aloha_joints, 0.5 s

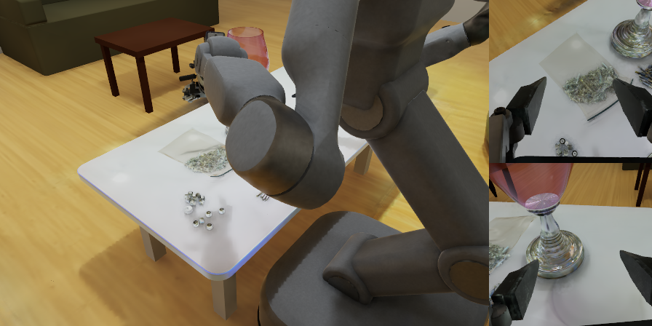R joints -106 52 30 105 28 10 -6, 352 -275 176, 86 31 -41, 34 -94 -1, 82. L joints 90 -39 -26 -134 -27 36 6, 372 164 297, 66 -40 -63, -61 -78 -13, 66. Camera -296 766 734, 53 -61 -59, -76 -65 -1
[1.579, -0.681, -0.455, -2.340, -0.464, 0.631, 0.101, 0.75, -1.854, 0.916, 0.529, 1.834, 0.490, 0.179, -0.102, 0.93]

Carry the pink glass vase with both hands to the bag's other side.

[0.327, -0.458, 0.604, -2.328, -1.029, 0.725, -0.254, 0.57, -1.681, 0.992, 0.412, 1.677, 0.418, 0.308, -0.149, 0.86]
